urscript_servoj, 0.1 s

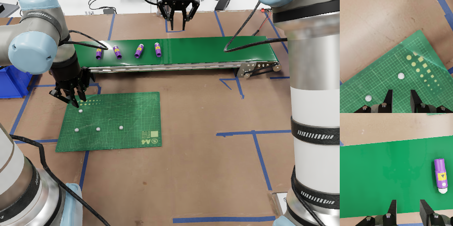R joints 107 -56 71 -106 -90 -159, 657 -43 155, 0 0 -100, 8 100 0, 33. L joints -85 -93 -132 -45 90 -50, 411 272 63, 0 0 -100, 82 -57 0, 26. Camera -131 18 631, 65 -2 -76, -5 -100 -1
servoj([1.8624, -0.9703, 1.2348, -1.8418, -1.5763, -2.7745]) # right
rq_move(161) # right
servoj([-1.4876, -1.6288, -2.2971, -0.7873, 1.5651, -0.8808]) # left
rq_move(180) # left

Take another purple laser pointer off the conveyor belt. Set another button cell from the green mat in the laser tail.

servoj([1.9529, -0.8664, 1.0801, -1.7904, -1.5803, -2.8694]) # right
rq_move(162) # right
